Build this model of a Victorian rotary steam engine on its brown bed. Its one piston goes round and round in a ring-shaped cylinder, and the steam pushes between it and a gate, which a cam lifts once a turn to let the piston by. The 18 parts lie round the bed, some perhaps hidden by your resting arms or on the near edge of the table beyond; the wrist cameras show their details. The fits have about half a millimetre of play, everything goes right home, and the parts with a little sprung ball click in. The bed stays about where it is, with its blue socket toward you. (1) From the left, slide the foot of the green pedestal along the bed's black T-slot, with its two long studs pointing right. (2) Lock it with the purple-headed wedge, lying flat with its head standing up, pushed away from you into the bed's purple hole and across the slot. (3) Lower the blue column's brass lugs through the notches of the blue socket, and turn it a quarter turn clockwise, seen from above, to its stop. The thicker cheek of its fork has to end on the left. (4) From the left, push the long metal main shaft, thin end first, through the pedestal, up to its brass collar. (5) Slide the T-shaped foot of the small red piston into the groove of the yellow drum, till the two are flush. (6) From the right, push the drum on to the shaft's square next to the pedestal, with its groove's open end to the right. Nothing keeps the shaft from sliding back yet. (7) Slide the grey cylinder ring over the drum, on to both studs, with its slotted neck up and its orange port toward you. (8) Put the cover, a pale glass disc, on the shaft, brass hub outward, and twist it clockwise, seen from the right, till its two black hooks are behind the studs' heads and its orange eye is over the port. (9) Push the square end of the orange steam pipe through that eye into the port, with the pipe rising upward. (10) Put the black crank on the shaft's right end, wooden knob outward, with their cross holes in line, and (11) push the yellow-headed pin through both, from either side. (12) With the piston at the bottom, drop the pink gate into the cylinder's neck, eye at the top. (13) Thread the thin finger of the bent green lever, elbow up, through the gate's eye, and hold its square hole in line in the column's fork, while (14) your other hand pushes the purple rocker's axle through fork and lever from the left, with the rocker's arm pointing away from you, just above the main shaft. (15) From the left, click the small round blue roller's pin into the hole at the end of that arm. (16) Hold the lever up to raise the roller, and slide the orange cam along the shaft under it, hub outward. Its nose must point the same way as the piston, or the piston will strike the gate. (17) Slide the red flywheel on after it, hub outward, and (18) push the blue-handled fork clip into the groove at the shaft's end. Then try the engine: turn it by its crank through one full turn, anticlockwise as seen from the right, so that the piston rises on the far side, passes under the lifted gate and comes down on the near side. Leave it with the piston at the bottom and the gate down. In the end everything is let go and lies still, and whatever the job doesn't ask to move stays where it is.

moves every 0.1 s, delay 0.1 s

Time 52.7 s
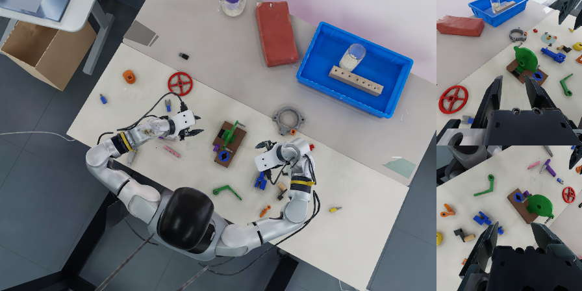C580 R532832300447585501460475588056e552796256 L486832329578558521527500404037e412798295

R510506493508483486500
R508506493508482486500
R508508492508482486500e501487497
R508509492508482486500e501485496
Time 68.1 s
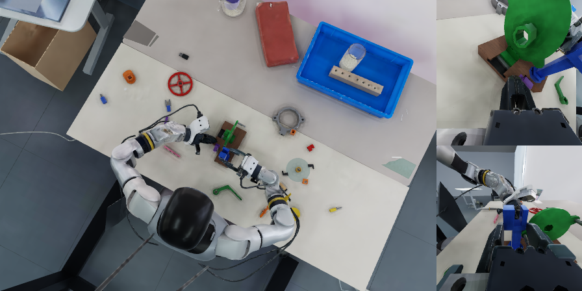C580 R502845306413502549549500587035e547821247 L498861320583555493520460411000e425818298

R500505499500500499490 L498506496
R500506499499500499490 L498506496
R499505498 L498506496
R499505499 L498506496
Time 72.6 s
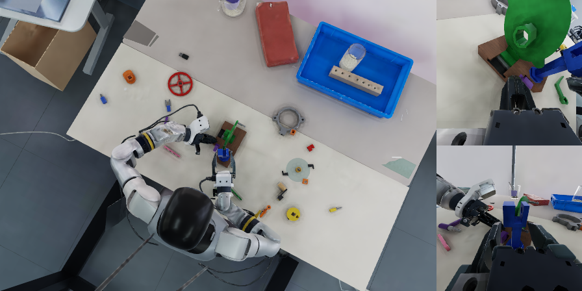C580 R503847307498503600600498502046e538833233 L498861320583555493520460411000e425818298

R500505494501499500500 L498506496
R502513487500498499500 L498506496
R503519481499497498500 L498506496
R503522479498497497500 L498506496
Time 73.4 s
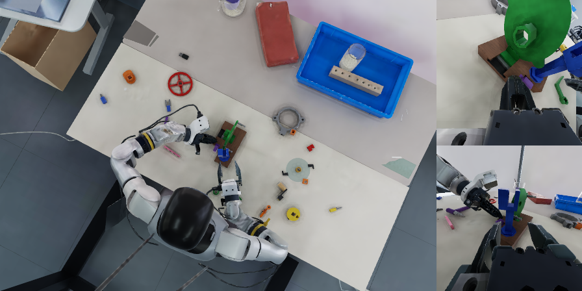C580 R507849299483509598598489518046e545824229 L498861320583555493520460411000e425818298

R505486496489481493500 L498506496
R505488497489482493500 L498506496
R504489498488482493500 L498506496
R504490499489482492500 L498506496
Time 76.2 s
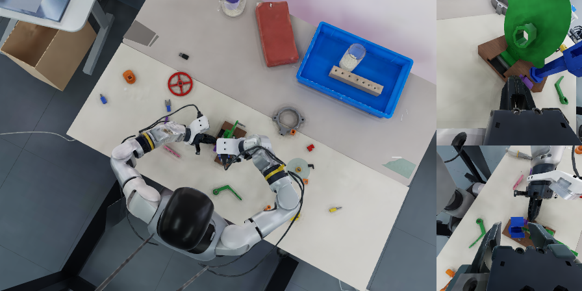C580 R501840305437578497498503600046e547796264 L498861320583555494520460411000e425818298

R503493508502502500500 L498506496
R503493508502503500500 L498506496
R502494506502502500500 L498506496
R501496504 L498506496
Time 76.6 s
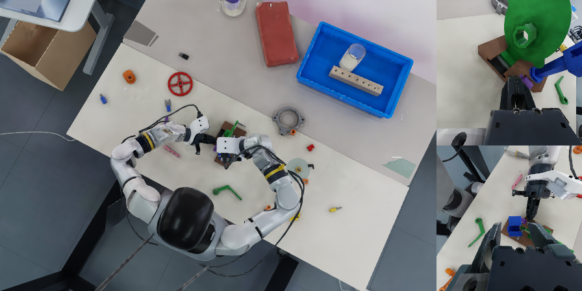C580 R501839306438578498499502600046e547795265 L498861320583555494520460411000e425818298

R501498502 L498506496
R501499501 L498506496
L498506496
L498506496
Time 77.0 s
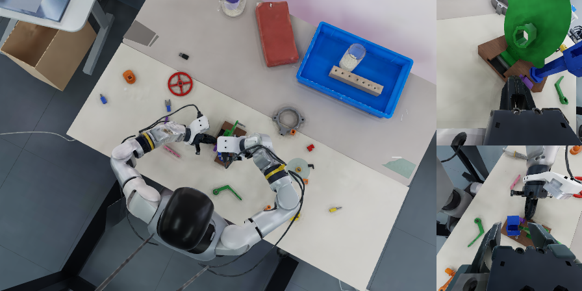C580 R502838306438578499500501600046e547796264 L498861320583555494520460411000e425818298

L498506496
R497505499502499502500 L498506496
R494509499503498503500 L498506496
R493511498503498503500 L498506496
R495508498502498502500 L497506496
R496508498 L498506496
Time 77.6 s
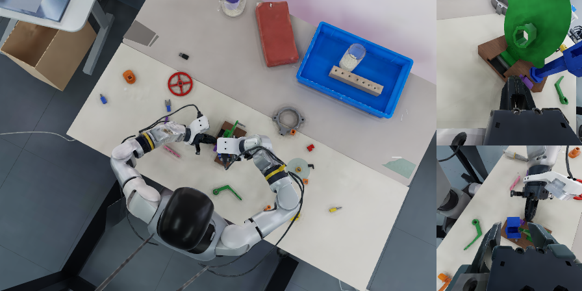C580 R500840306435576501499498600046e547797264 L498861320583555494520460411000e425818298

R495509498 L498506496
R495510498 L498506496
R496511498 L498506496
R496511498 L498506496
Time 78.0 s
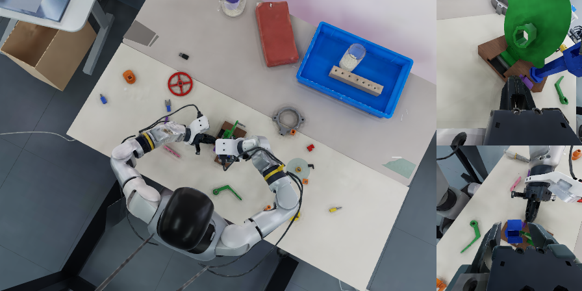C580 R499842306435576501498498600046e547799264 L498861320583555494520460411000e425818298

R497508498 L498506496
R498506498 L498506496
R499504498 L498506496
R499504498500499500460 L498506496
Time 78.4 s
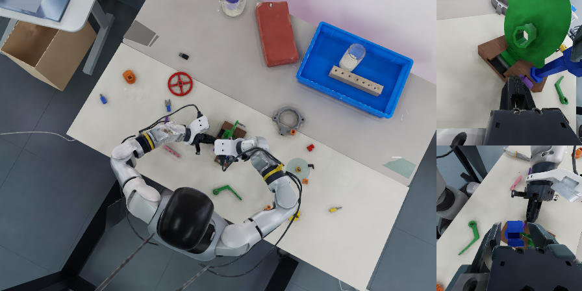C580 R498844306435576501498497600046e547799265 L498861320583555494520460411000e425818298

R499503498500499500460 L498506496
R499503498499499500468 L498506496
R499503499500500500479 L498506496
R500503499500500500479 L498506496
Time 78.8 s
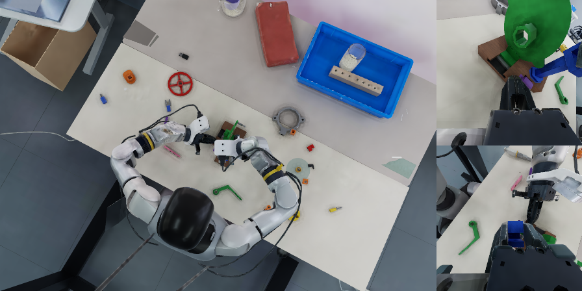C580 R498844306435576500497497600022e547799264 L498861320583555494520460411000e425818298

R500502500500500500479 L498506496
R500503500 L498506496
R500503500 L498506496
R499502500 L498506496
R499502499 L498506496
R499503499 L498506496
R500503500 L498506496
R500503500 L498506496
R500503500 L498506496
R499502501500507500490 L498506496
R499502502500513500490 L498506496
R499502503499519500490 L498506496
R499502504499520500490 L498506496
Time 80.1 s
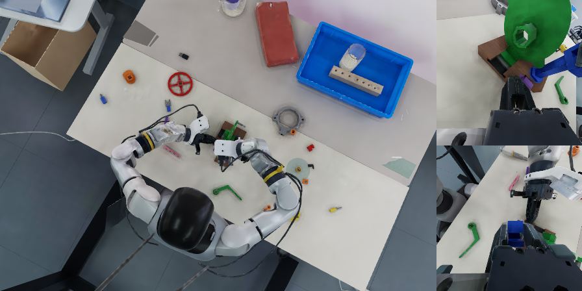C580 R498844306435576507508497600022e548799263 L498861320583555494520460411000e425818298

R499502504499520500490 L498506496
R500502504500519500490 L498506496
R500502503500519500490 L498506496
R500502503500519500490 L498506496
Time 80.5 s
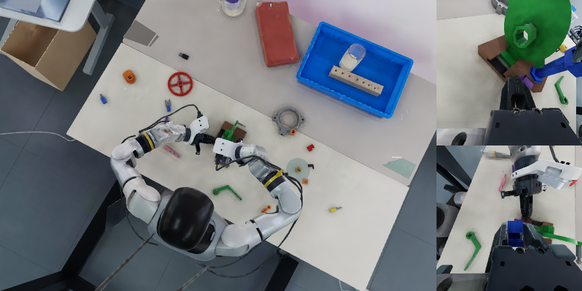C580 R498844308439576522530497595022e549799261 L498861320583555494520460411000e425818298

R500502503500520500490 L498506496
R500502503500519500490 L498506496
R500502501500513500490 L498506496
R500502500500506500490 L498506496
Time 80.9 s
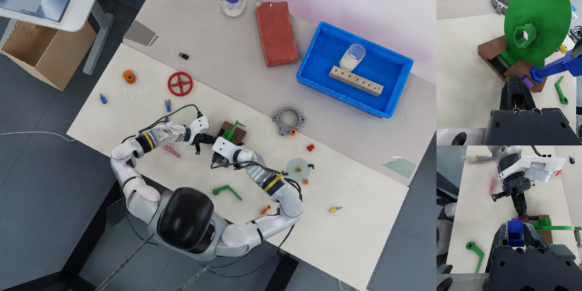C580 R498844309444576534549498587022e550799259 L498861320583555494520460411000e425818298

R500502500 L497506496
L497506496
R501502500 L497506496
R501502500 L497506496
L497506496
L497506496
R501501501 L494492500499498503500
R500500501 L490478505500495504500
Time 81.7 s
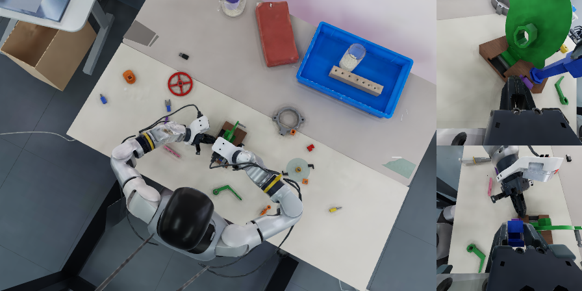C580 R498844308445576534550498586022e550800259 L498861320582556494520461410000e424817298

L488468508500494503500
R500500501500501500514 L486462511500491502534
R501500501500501500512 L482462511500488504534
R500500501500500500510 L483470509500489504524
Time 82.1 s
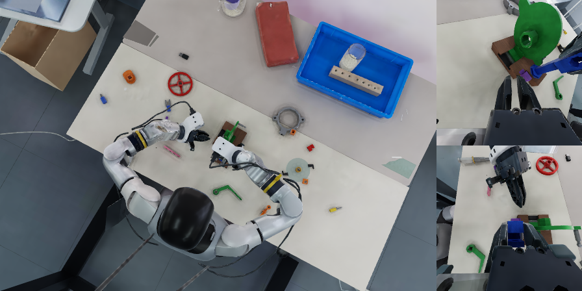C580 R499844309446576535551497586032e550799259 L489854324575566504536464414028e419811298

R501490498 L481474504499489504505
R503481496 L474478503499487505500
R504481496 L478482502499489504500
R501480494 L478484499500489504500
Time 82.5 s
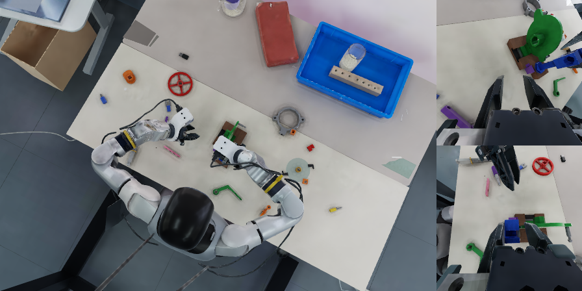C580 R500840309446576536552496585033e551797258 L478849326567573514552468421033e413802294

R502478494 L474486498500487505500
R502479495 L475487499500488504500
R513486492501504503500 L479487497501489503500
R525491490503510504500 L474490496501488504500
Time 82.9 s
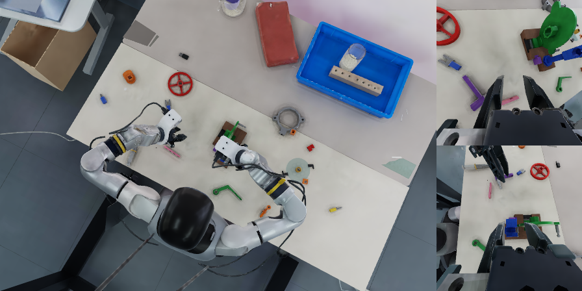C580 R502834307446576537553497585033e553794255 L468847324557579522565472429033e408793289

R527493490503511504500 L474491497501488504500
R523493491504511504500 L477492496501488502500
R523495491504512504500 L475495495502488503500
R526497491504512504500 L469500491500486505500
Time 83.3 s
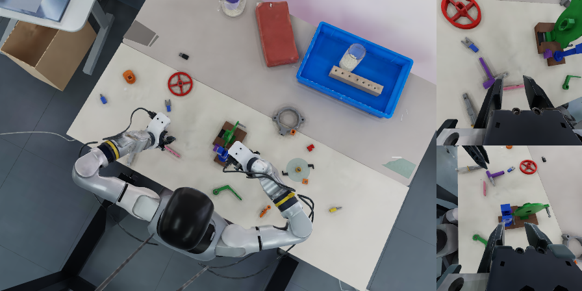C580 R514833303451573548567496574033e555792244 L456845323546583532576483437033e407782283

R524496492505511505500 L464512482495484505500
R525496492505512505500 L456523476491483508500
R526496492505512504500 L456519479494484508500
R515496496504507503500 L475508490498491504500
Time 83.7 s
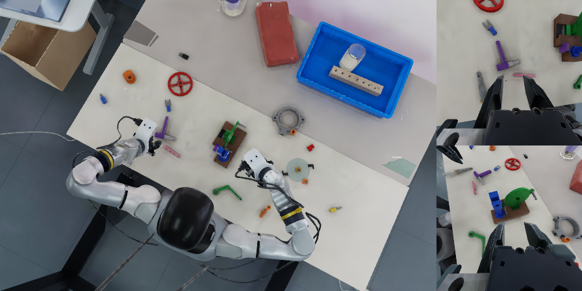C580 R523833300456569557576496564033e556790234 L445848318535587535586486450033e407775277

R515496496503508503500 L476508490500492504500
R520497494503510504500 L472511488500492504500
R528499490503513504500 L464514484500489506500
R518498494503508504500 L476509490501493504500e498499492
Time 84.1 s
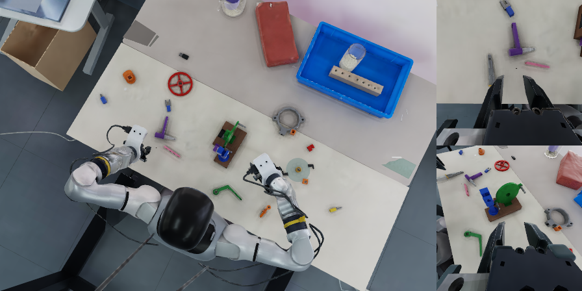C580 R531833298462566565584496554033e554786227 L434852313523590537592492462033e408772274

R520499495503509503500 L477510488501493504500e498500495
R522499494503510504500 L473513485500493504500
R526500492502512503500 L469516481499491505500
R521499494502510503500 L474511488501493504500
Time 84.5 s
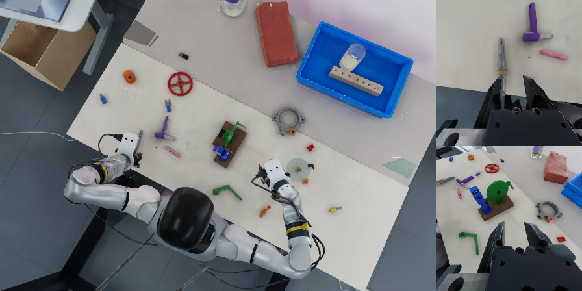C580 R537832296467563570589497545033e553783223 L427855308517591538594496468033e408772273

R519500494502509503500 L483507493501495503500
R519501494502509503500 L490503496
R518501494501508503500 L495501498
R515501495501507502500 L496501498
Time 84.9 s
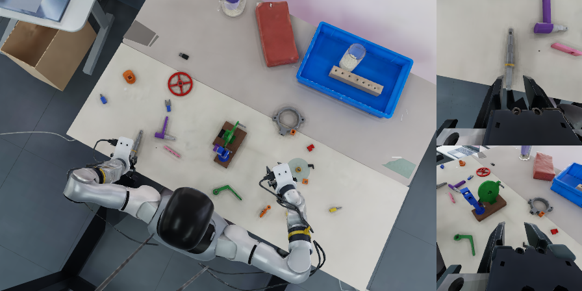C580 R544832294473559576594498535033e551781221 L423857306513591540596498472033e408773274

R513501495501506502500 L496501498
R512501495500506501500 L496501498
R512501495500505501500 L497500499
R511502495500505501500 L498500500
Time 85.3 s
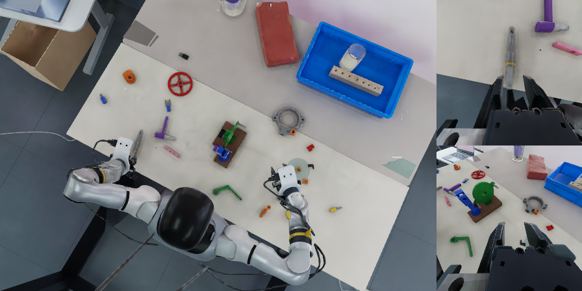C580 R547832294476558578595499531033e551781220 L423858306513591540596499472033e408773274

R511502495500505502500
R508502496500504501500
R506502496
R504502497
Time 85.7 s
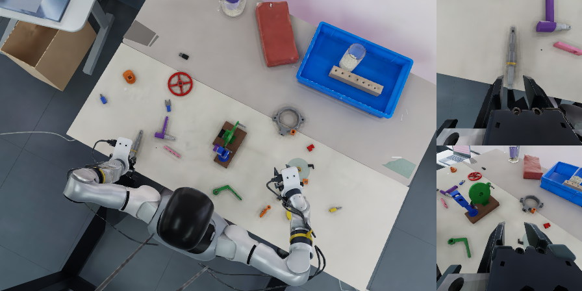C580 R549832293478557579596499527033e551780220 L422858306512591540596499473033e408772274

R503502497
R503502497
R503502497
R502502497
R502501499
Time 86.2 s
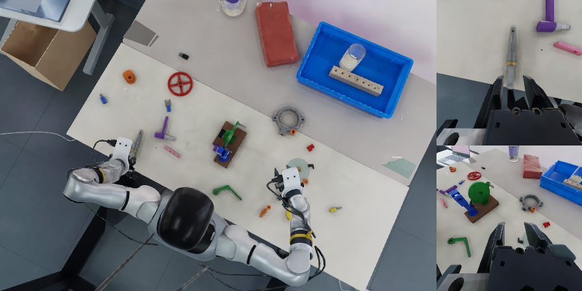C580 R549832293479557579596500526033e551780220 L422858306512591540596499473033e408772274

hold
hold
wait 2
L499507501499502500500
L499512503499504500500
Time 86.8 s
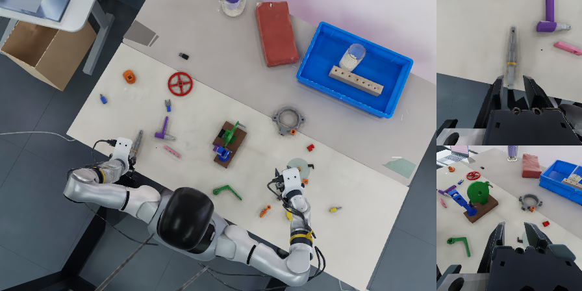C580 R550832292479557579597500526033e551780220 L422858306512591540596499472033e408773274

L499515503499505499500
L499509503500503500500
L499508502
L500507502
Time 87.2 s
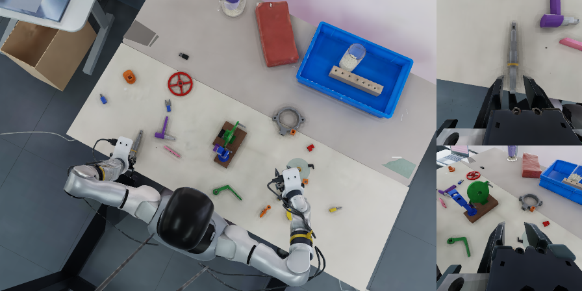C580 R550832292479557579597500526033e551780220 L422862307514591538595498469033e407777277

L501509502
L500508503500501500500
L501509502
L501508502
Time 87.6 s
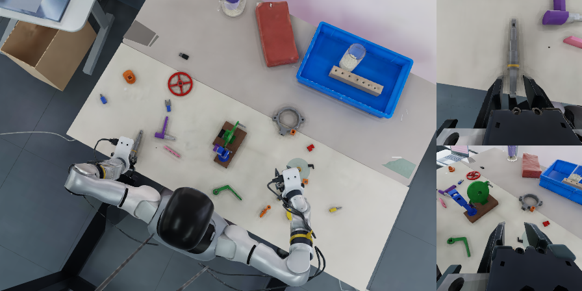C580 R550832292479557579597500526033e551780220 L422865308515591538595498469033e406779279

L501505501
hold
L500500501500501501467
L501500500500501500467
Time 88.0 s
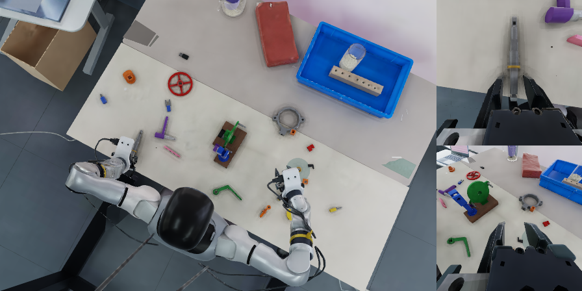C580 R550832292479557579597500526033e551780220 L422866308515591538595498468020e406780280

L501500500500501500481
L501500501500501500489
L501500501500500500489
L501500501500500500489
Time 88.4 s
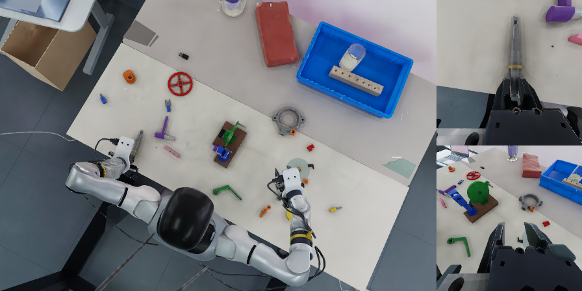C580 R550832292479557579597500526033e551780220 L422866308515592538595498468012e406780280

hold
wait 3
L506484503500505500490
L511469505500509499490
L520471509501517499490
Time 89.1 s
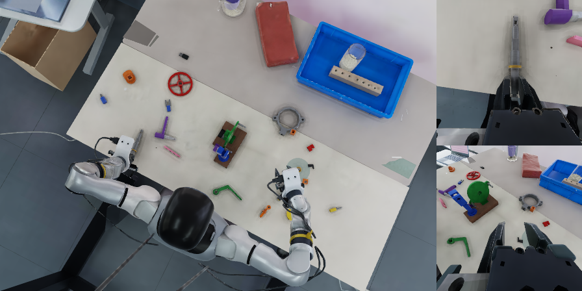C580 R550832292479557579597500526033e551780220 L422861310515591538594500465012e406778278

L529485510500522498490
L531494512500525498490
L528494515501525499490
L526494517502524500490
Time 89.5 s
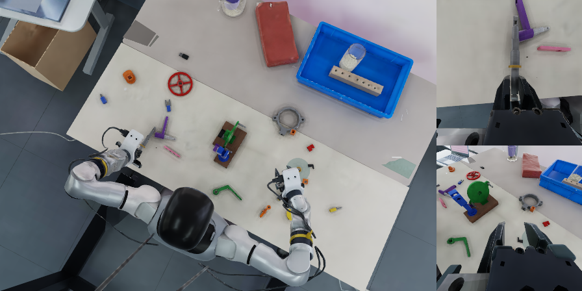C580 R550832292479557579597500526033e551780220 L432858313527591531581496441012e407777278

L526493517503524500490
L526493518503524500490
L525492518503524500490
L526492519503524499490
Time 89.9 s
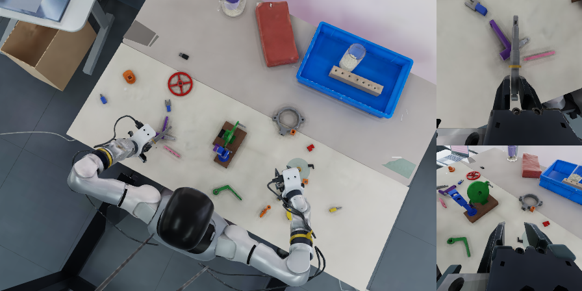C580 R550832292479557579597500526033e551780220 L442857317537590522561495421012e407781282

L525492519503523499490
L526492520504524499490
L526491520504523499490
L525490521504523499490
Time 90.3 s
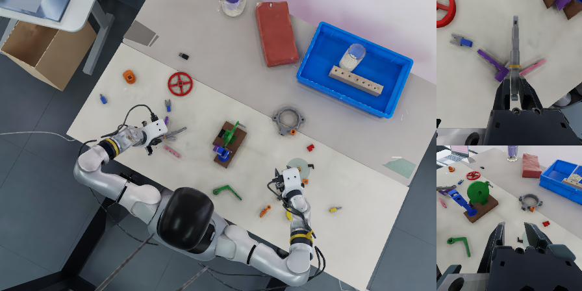C580 R550832292479557579597500526033e551780220 L451856322543589511535494407012e409787289

L525490521504523499490
L525490521504523499490
L526490521504523499490
L526489521505523498490
